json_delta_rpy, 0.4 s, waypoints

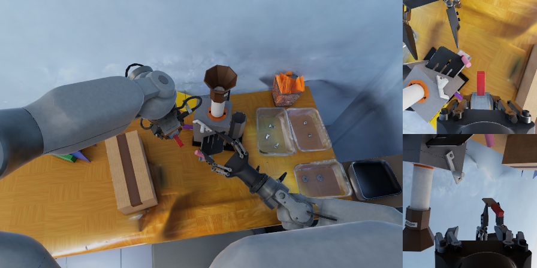R 427 -31 271, 75 66 9, -63 75 -18, 70. L 478 70 245, 14 -11 -98, -41 90 -16, 34. Camera 103 34 990, 44 -6 -90, -13 -99 0

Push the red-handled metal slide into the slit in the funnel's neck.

{"right": {"position": {"x": 0.1, "y": -0.1, "z": 0.0}, "grip": 0.80}, "left": {"position": {"x": 17.6, "y": -45.1, "z": 29.9}, "rotation": {"roll": -2.6, "pitch": 2.0, "yaw": 14.0}, "grip": 0.31}}
